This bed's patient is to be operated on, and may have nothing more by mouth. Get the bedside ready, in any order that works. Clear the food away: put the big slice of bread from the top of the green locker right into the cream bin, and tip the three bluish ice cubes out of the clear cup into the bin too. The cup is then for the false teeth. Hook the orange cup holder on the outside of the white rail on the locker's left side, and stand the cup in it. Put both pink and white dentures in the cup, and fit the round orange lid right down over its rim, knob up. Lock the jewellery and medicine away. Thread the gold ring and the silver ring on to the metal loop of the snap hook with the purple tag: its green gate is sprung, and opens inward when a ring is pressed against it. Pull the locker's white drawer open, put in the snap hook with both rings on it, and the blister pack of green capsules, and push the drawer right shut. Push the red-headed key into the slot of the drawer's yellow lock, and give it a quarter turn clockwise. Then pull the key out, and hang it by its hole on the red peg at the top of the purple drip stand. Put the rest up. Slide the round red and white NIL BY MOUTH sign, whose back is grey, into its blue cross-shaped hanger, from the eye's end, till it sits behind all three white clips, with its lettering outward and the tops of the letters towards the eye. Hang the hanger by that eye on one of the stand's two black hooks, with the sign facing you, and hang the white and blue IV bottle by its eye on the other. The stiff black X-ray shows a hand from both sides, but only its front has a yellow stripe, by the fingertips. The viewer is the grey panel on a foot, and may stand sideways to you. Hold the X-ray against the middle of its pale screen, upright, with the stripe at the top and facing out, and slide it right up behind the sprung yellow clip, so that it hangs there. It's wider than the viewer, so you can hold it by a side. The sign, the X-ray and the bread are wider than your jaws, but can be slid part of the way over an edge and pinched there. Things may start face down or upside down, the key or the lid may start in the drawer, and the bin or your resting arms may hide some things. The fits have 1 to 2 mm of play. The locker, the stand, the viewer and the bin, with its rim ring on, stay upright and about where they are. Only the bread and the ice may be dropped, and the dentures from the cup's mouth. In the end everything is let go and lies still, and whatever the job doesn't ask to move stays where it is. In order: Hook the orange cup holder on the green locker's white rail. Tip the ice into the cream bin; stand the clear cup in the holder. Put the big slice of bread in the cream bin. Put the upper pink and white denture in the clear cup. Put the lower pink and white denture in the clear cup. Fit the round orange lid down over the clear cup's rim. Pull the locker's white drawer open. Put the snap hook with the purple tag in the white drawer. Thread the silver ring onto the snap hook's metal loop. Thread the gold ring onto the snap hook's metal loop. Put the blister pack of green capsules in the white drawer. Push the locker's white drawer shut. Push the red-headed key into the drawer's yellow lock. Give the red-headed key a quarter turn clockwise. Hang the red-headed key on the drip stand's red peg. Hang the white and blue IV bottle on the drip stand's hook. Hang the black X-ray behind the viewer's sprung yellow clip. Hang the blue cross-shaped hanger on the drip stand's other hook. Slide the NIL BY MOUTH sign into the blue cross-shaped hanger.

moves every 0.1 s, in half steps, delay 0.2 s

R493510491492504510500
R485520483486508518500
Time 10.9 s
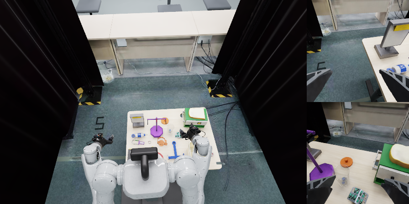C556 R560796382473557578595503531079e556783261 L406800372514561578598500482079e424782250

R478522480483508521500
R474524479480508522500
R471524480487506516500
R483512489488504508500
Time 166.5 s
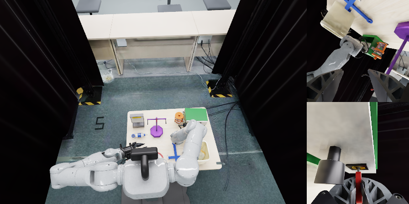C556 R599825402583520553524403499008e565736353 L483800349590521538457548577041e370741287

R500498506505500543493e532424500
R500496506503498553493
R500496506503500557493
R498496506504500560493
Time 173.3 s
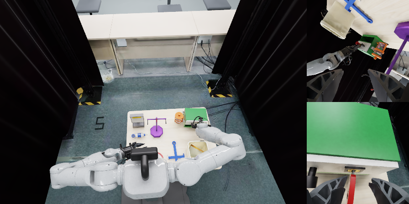C556 R600825402526578556596473493041e603714320 L483800349590521538457548577041e370741287

R483512493495498438500
R486512497495496438500
R488512497493496437500
R492510499493498437500
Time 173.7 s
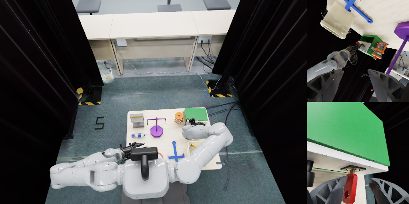C556 R599824402562556555569428495041e588721339 L483800349590521538457548577041e370741287

R491510501495498438500
R494510500495498438500
R494510500496498440500
R496510499496498455500
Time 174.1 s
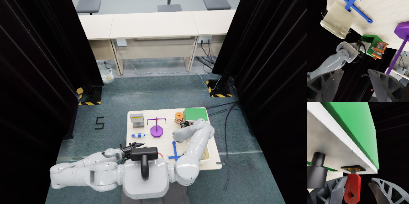C556 R599824402582524553529404498041e568734351 L483800349590521538457548577041e370741287

R490496515499492465500
R498498506498498482500e452526501
R496500505500496496500
R499498504
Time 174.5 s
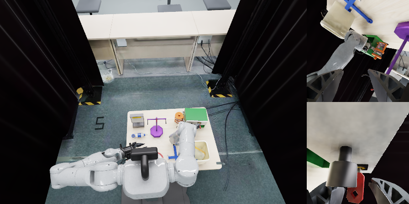C556 R598825402585505553505400500041e550745354 L483800349590521538457548577041e370741287

hold
hold
hold
R499498502500500500460
R501498503500500500460
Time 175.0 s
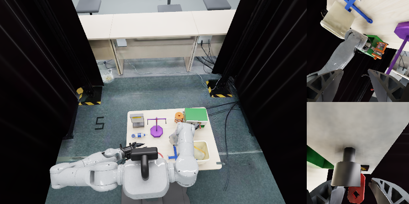C556 R598825402585504553505400500041e549745354 L483800349590521538457548577041e370741287

R500500500500500500474
R500500500500500500476
R500500500500500500476
R500500500500500500476
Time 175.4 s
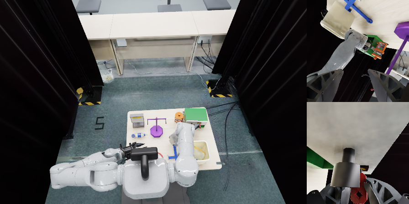C556 R598825402585505553506400500024e548745354 L483800349590521538457548577041e370741287

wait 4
R501500492
R500500483
R498500478500504500490
R496498477499508497490e468498505
R493498480499508497490e466498504
R491498484500508500490
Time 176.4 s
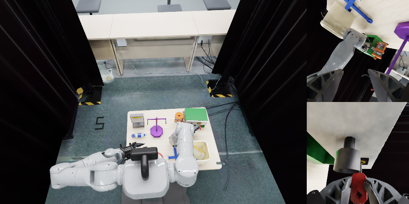C556 R598825397587504550505400500024e546745355 L483800349590521538457548577041e370741287

R495500491
hold
hold
hold
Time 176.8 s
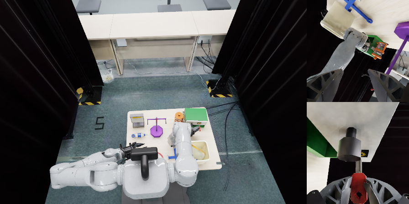C556 R597825395588504547505400500024e544744355 L483800349590521538457548577041e370741287

R496486499501500513490
R493472497502500529490
R482458497498496527490
R472456495494492521490e476406516
R443462486482484508490e442424511
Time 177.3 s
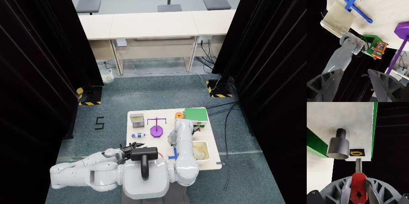C556 R595821395586517548519402500024e543733358 L483800349590521538457548577041e370741287

R420454490475472492490
R396456480468466489490
R383452475464462488490
R374450476462458487490e397424477
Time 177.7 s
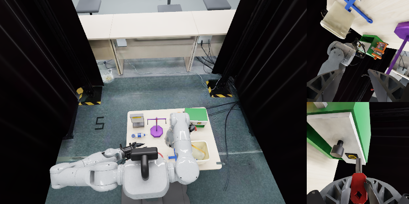C556 R580814391577527557518404521024e533718359 L483800349590521538457548577041e370741287

R374450476462458487490e399418467
R373446478463458485490
R374448476464460488490
R374448476464460488490
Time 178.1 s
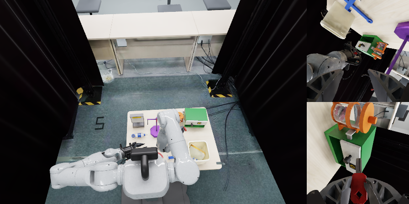C556 R554804385562538568498414551024e517702354 L483800349590521538457548577041e370741287

R374446476464460488490
R374446476465458490490e524418466
R372446475465458490490e544426475
R387456477464458488490
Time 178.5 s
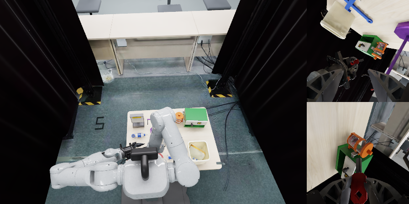C556 R528794379545553572471433568024e513686345 L483800349590521538457548577041e370741287

R394460484467452485490
R422472491471450480490e484436438
R442474501477446476490e476442435
R467482506481442471490e477452437
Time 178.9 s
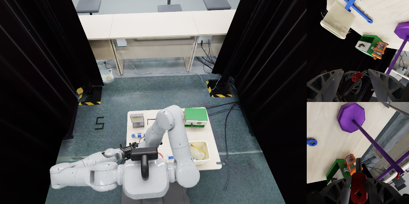C556 R509789375530566568445454569024e519675340 L483800349590521538457548577041e370741287

R483492510482438469490
R502498516487438467490
R515500521490444470490
R517504517490446472490
